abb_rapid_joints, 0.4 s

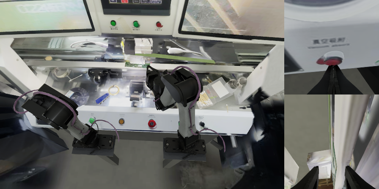R joints 30 115 28 82 10 93, 400 -34 116, 94 34 -8, -9 1 -100, 32. L joints 64 86 30 -34 12 64, 116 387 -7, 19 -8 -98, -2 -100 8, 0. Camera -178 -31 857, 48 3 -87, 5 -100 -1
T_ROB_R: MoveAbsJ [29.9,115.1,28.2,82.4,9.6,92.8], vmax, fine, tool0;
T_ROB_R: g_MoveTo 31.7;
T_ROB_L: MoveAbsJ [64.1,85.9,30.1,-33.6,12.0,64.5], vmax, fine, tool0;
T_ROB_L: g_MoveTo 0.0;

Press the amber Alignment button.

T_ROB_R: MoveAbsJ [28.4,96.7,18.3,69.5,7.9,94.0], vmax, fine, tool0;
T_ROB_R: g_MoveTo 0.0;
T_ROB_L: MoveAbsJ [53.8,63.2,23.7,-40.2,8.3,51.9], vmax, fine, tool0;
